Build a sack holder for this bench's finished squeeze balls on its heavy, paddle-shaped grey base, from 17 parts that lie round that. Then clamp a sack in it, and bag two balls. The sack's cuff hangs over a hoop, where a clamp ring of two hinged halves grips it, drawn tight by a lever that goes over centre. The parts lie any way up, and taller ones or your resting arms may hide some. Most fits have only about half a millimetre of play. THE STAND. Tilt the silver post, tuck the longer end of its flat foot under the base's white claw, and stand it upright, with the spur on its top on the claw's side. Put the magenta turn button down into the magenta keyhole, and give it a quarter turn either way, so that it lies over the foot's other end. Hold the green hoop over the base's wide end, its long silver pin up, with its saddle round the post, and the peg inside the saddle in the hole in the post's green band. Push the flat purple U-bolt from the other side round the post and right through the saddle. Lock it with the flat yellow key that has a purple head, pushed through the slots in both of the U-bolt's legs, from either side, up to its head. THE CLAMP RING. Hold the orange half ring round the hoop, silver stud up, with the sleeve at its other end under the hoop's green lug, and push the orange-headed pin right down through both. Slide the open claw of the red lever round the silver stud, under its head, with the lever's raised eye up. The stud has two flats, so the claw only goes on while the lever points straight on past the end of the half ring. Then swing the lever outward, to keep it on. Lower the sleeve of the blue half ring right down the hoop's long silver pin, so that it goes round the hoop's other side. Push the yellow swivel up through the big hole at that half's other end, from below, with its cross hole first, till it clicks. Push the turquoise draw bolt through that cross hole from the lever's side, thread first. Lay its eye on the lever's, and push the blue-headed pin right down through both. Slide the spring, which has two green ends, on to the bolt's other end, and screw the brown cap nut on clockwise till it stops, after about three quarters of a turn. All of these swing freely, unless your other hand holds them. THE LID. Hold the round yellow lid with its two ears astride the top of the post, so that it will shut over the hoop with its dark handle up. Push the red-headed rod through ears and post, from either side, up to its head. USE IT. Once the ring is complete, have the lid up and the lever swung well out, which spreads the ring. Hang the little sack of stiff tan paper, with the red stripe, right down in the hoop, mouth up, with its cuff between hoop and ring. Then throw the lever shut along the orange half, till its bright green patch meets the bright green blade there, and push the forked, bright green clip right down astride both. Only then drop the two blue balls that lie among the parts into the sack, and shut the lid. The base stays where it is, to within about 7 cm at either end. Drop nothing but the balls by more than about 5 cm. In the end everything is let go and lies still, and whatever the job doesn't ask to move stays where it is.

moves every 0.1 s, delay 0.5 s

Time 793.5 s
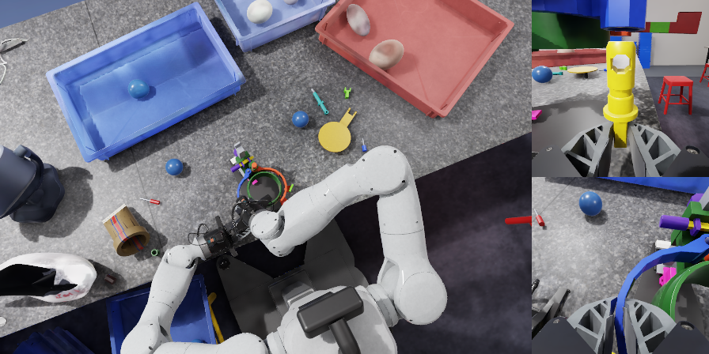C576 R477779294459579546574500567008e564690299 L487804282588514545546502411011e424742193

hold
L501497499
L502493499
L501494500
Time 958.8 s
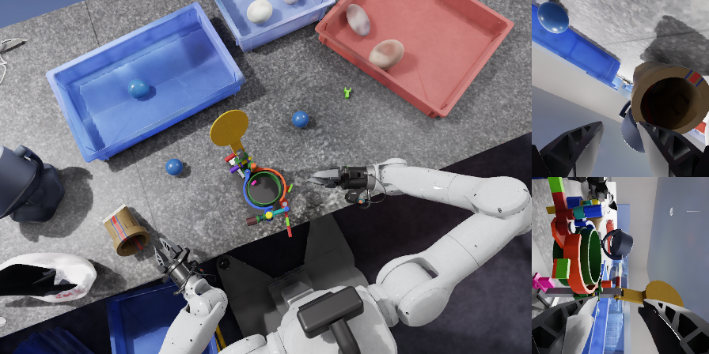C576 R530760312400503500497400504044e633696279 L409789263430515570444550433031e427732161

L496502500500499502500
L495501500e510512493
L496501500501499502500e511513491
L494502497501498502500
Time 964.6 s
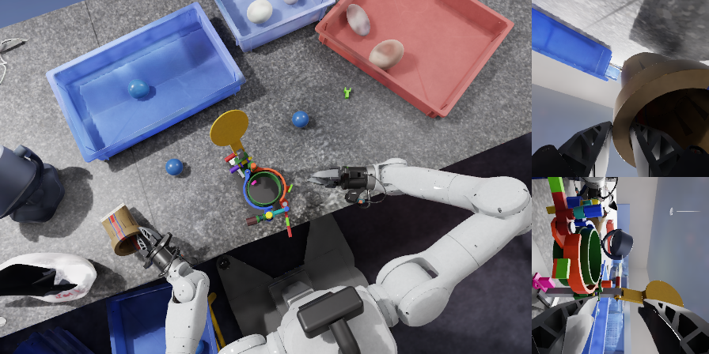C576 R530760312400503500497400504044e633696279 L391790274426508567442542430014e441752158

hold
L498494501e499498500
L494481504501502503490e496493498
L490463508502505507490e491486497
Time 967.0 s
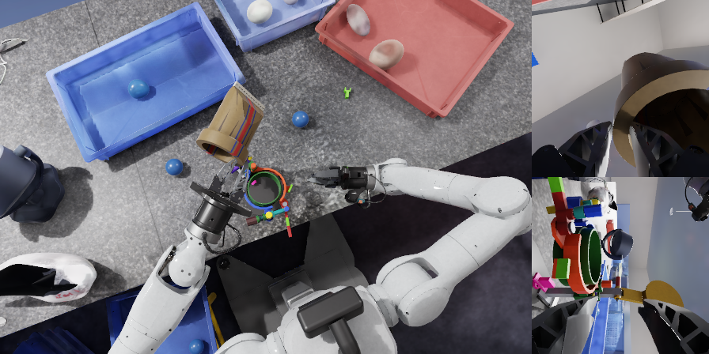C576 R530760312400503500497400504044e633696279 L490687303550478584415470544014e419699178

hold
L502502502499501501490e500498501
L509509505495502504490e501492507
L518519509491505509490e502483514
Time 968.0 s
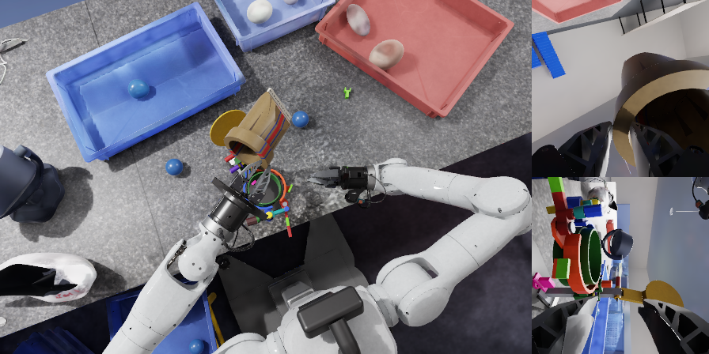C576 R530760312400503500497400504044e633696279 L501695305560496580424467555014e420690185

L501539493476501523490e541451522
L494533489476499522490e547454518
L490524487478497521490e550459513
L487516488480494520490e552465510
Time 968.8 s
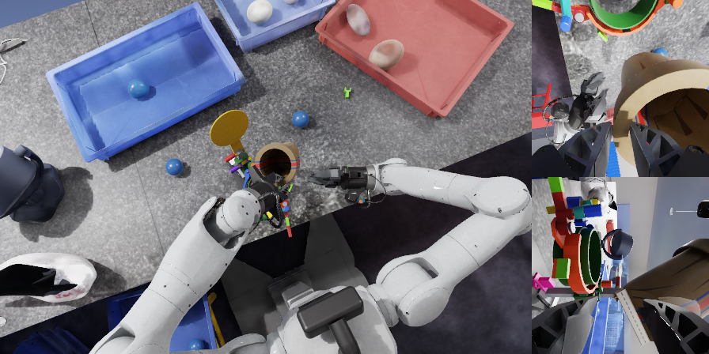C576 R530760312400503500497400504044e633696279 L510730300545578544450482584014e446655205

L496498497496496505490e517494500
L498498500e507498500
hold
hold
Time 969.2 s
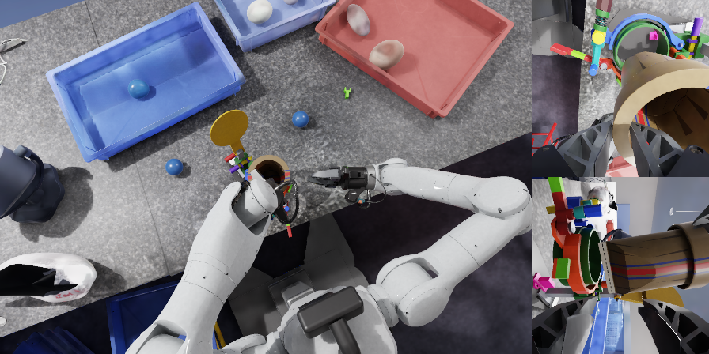C576 R530760312400503500497400504044e633696279 L506733294523593527444490582014e463645207

hold
hold
L498503500500502500490
L497506500501503500490
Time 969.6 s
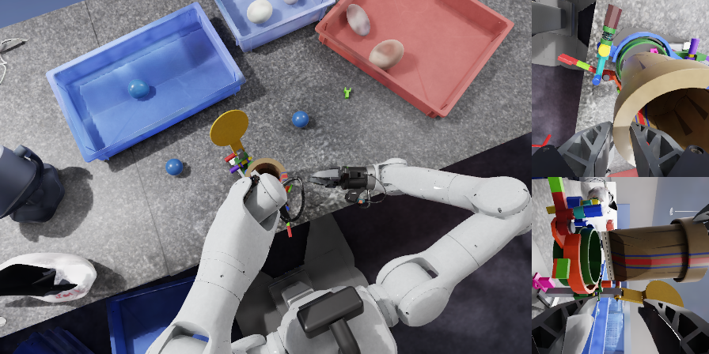C576 R530760312400503500497400504044e633696279 L506733293518595524441491580014e469643207

L497508499501503499490
L498508498500504500490
L498505499
L500502500
hold
L500503500
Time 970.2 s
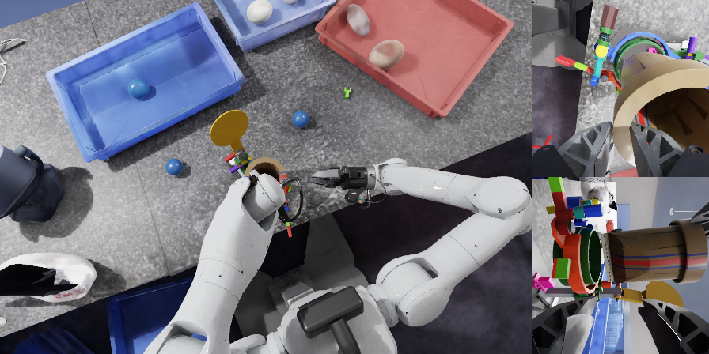C576 R530760312400503500497400504044e633696279 L505734294519595525444490582014e468643208

L500504500
L500505499
L500505499
L501504498
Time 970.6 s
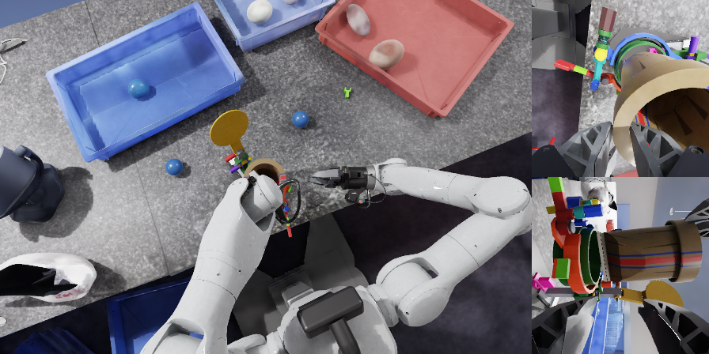C576 R530760312400503500497400504044e633696279 L504735293519595524445490583014e467643208

L501503497
L501502497
L501501497
L501501499
L501503500
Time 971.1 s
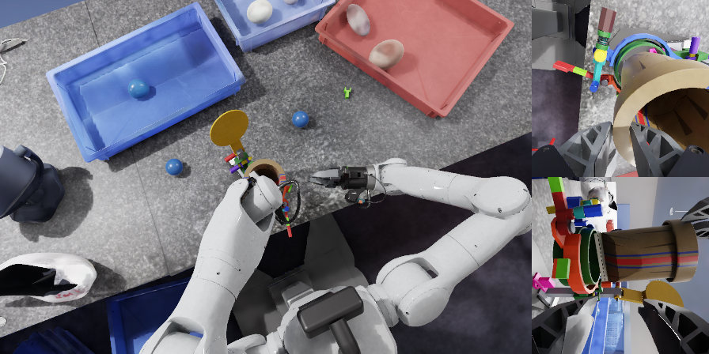C576 R530760312400503500497400504044e633696279 L504737293519595524446490583014e467644208

L501504500
L500505499
L500505500
L501505500
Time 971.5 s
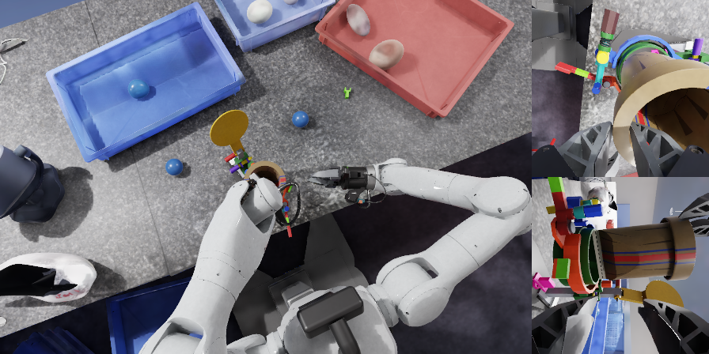C576 R530760312400503500497400504044e633696279 L504738292519595524446490583014e467644208

L501505500
L500505500
L500504500
L501503499
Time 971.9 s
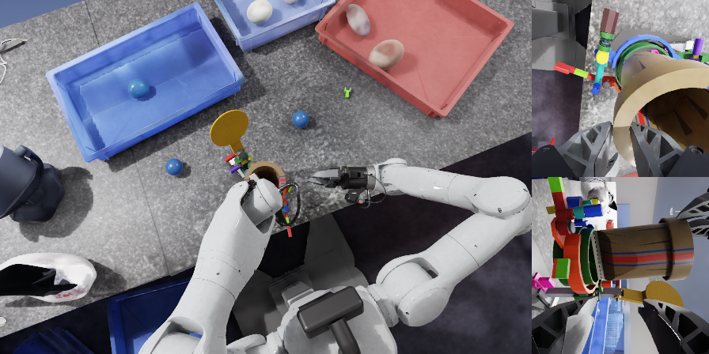C576 R530760312400503500497400504044e633696279 L504739292519595524446490583014e467644209

L501502499
hold
hold
hold
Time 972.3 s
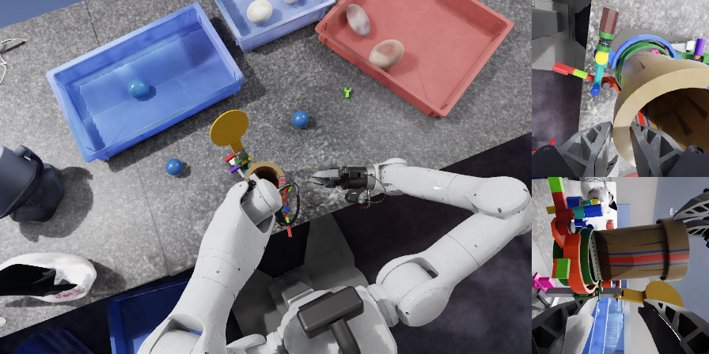C576 R530760312400503500497400504044e633696279 L504740293519595524445490583014e466644209

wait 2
L500505502498500499490
L500509505496500499490
L499511507495500500490
L499511507495500500490
L498513505496500500490
L498514503
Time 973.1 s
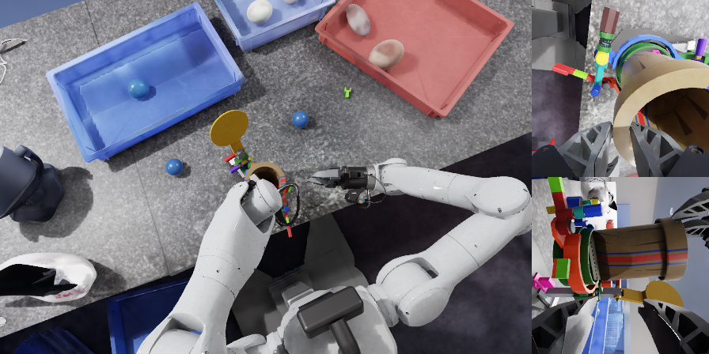C576 R530760312400503500497400504044e633696279 L504741293520595524446491583014e467645211

L499509501
L500509501
L500512502499500500490
L499510501
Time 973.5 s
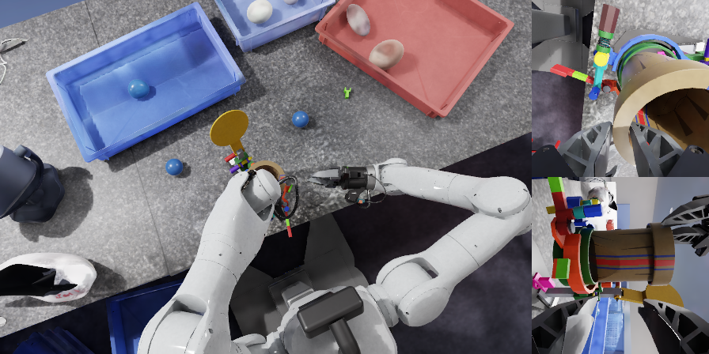C576 R530760312400503500497400504044e633696279 L504746295520596517446496584014e467646217

L499509501
L499512501
L499514500
L499513500
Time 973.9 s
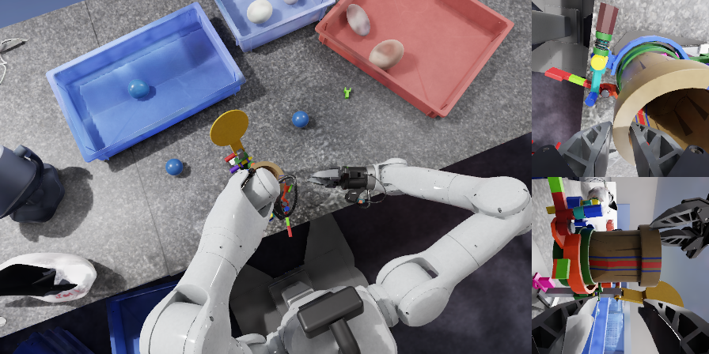C576 R530760312400503500497400504044e633696279 L504751295520597516446497584014e467648220

L500511500
L500511500
L500510500
L499509500
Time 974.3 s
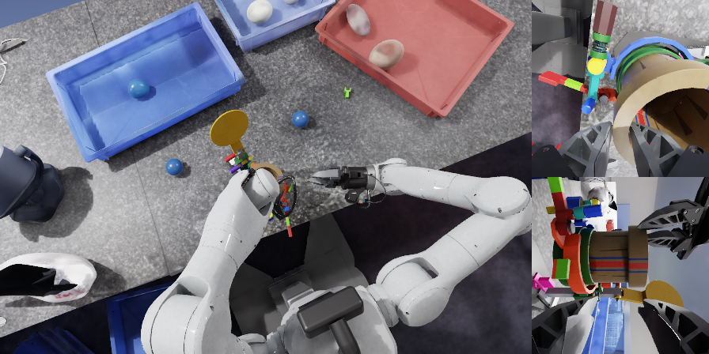C576 R530760312400503500497400504044e633696279 L504754296520597516446497584014e467649222

L499507500
L500507500
L500506500
L500505499
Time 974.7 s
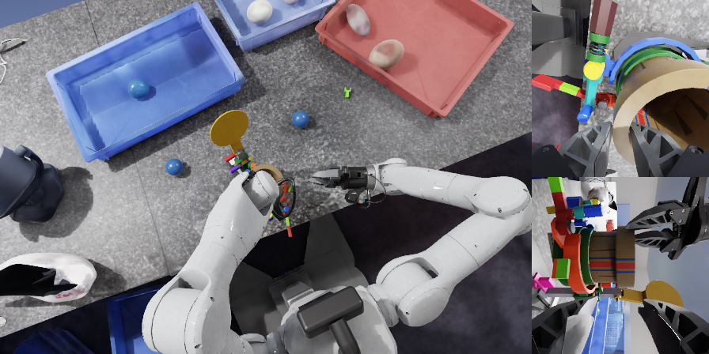C576 R530760312400503500497400504044e633696279 L504759296520597516446497584014e467651225

L499505500
L499505500
L499504500
L500504500
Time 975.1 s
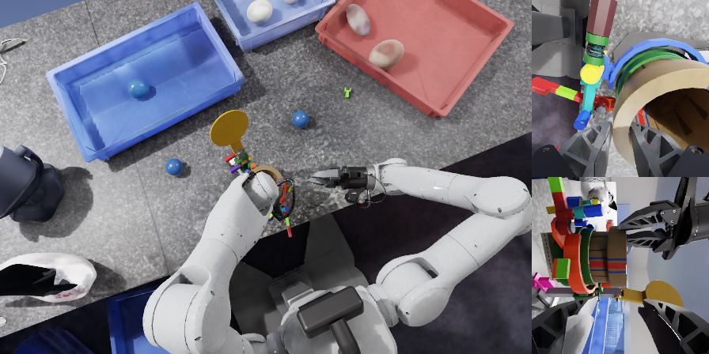C576 R530760312400503500497400504044e633696279 L504762296520597516446497584014e466652226

L500504500
L500504500
L500504500
L500505500
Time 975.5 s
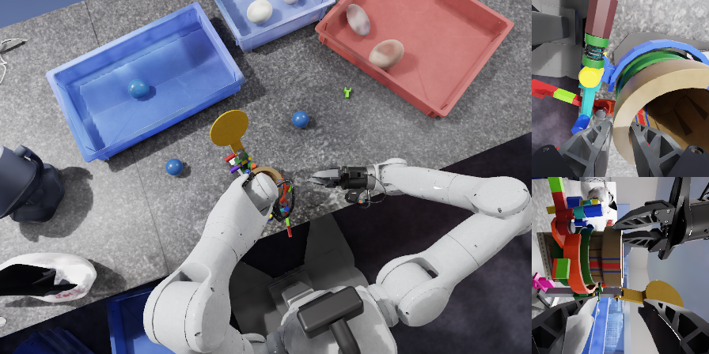C576 R530760312400503500497400504044e633696279 L504764296520597516446498584014e466652227

L499505500
L499504500
L499504500
L500504500
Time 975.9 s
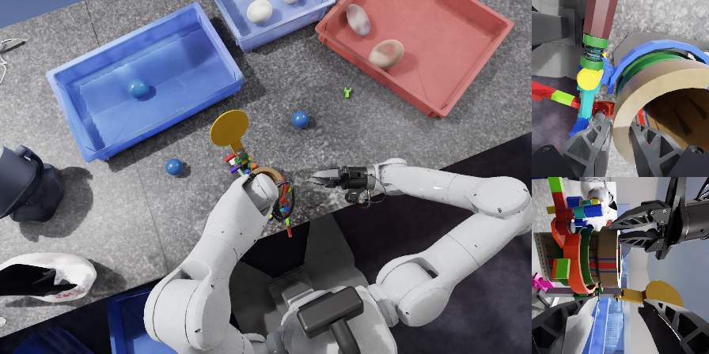C576 R530760312400503500497400504044e633696279 L504766296520597516446497584014e466653228

L500502500
hold
hold
hold
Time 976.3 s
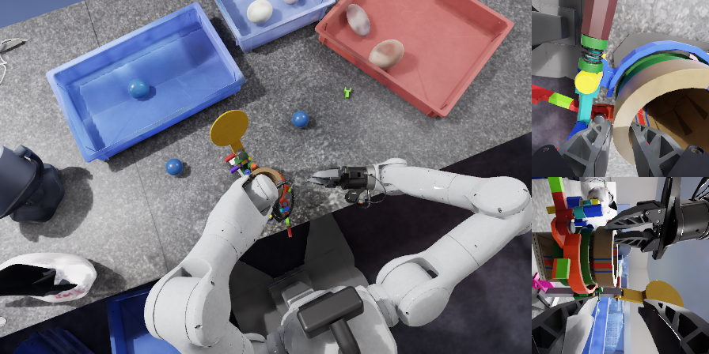C576 R530760312400503500497400504044e633696279 L504767296520597516446497584014e466653229

L500502500
L500504500
L499505500
L499505500
L500503500
L500503500500499499490
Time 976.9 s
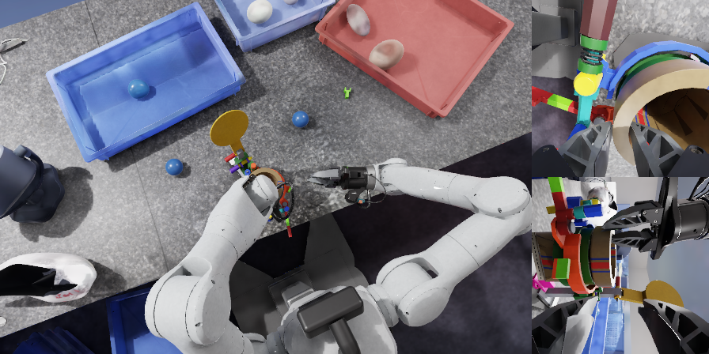C576 R530760312400503500497400504044e633696279 L504768296520597516446497584014e466654230

L500504500
L499504500
L499504500
L499504500
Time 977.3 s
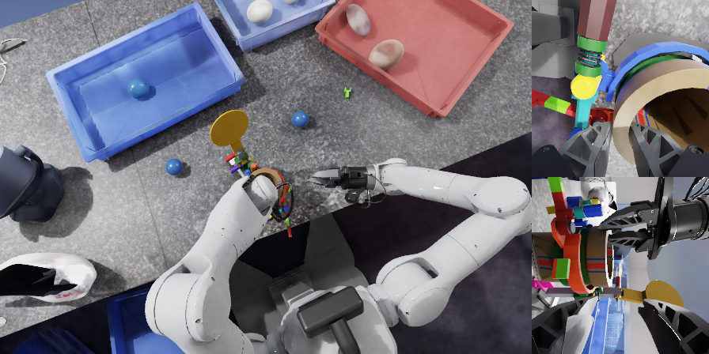C576 R530760312400503500497400504044e633696279 L504770296520597516446498584014e466654231

L500503500
L500503500
L500504500
L500504500
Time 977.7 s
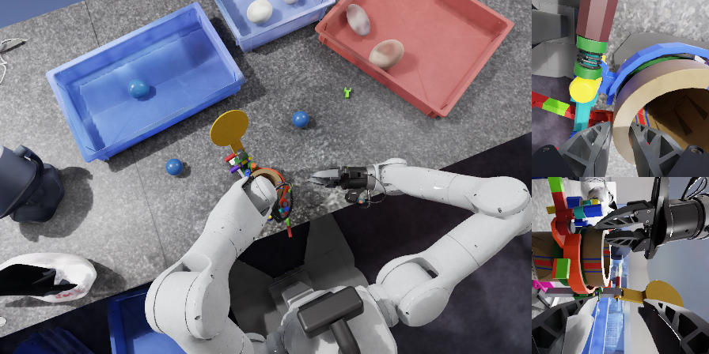C576 R530760312400503500497400504044e633696279 L504771296521596516445498584014e465655231

L500503500
hold
hold
hold
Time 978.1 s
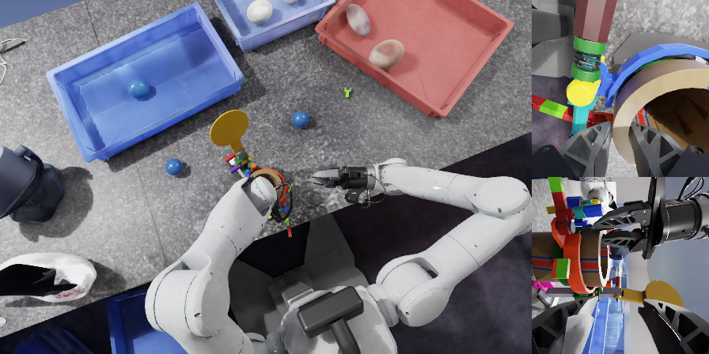C576 R530760312400503500497400504044e633696279 L504773296521596516445498584014e465656232

L499500500500500500514
L499500500500500500511
L500500500500500500508
hold
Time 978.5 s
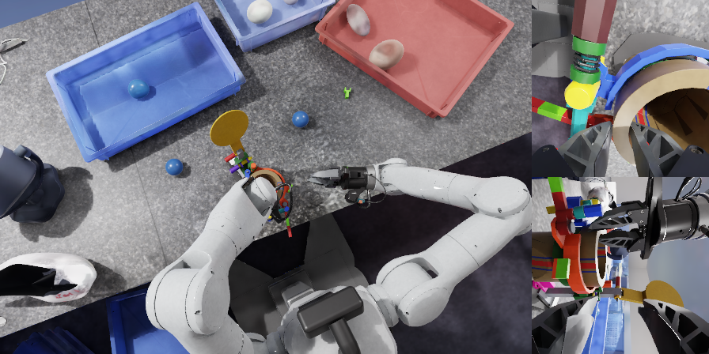C576 R530760312400503500497400504044e633696279 L504773296521596516445498584014e465656233

hold
hold
hold
hold
hold
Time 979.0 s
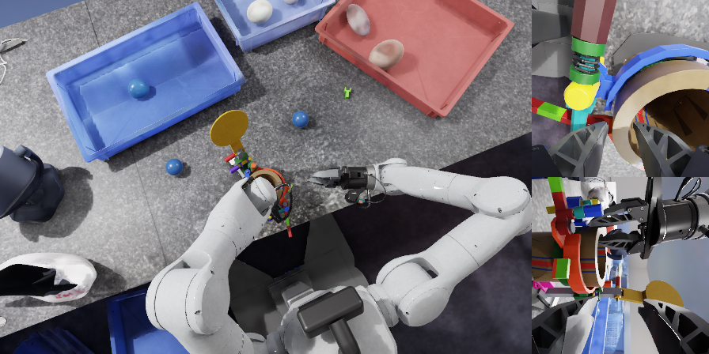C576 R530760312400503500497400504044e633696278 L504773296521596516445498584023e465656232

hold
R505502502500500498500 L499496500
R511504504500500497500 L498492499
R513505506500500496500 L497490499
R513504506500500496500 L497490498
R513504506500500496500 L497490498
R512504505500500497500 L497491499
R512504505500500497500 L497491499
R513504505500500497500 L497491499
R513504506500500496500 L497490499
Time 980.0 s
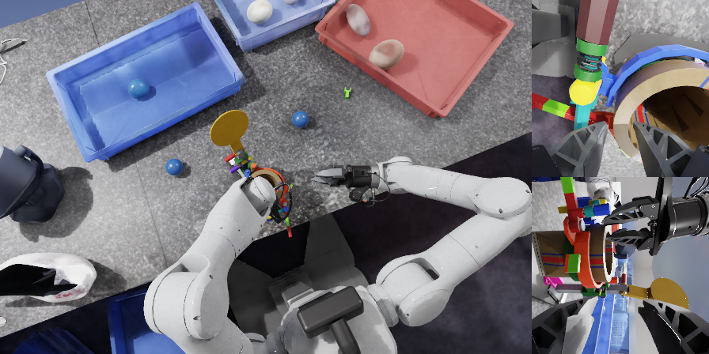C576 R535762314400509500491400505044e633694278 L503770295521596516445498584023e465655230

R512504505500500496500 L498491498
R511503505500500497500 L498491499
R510504504500500497500 L498492499
R508503503 L498493499
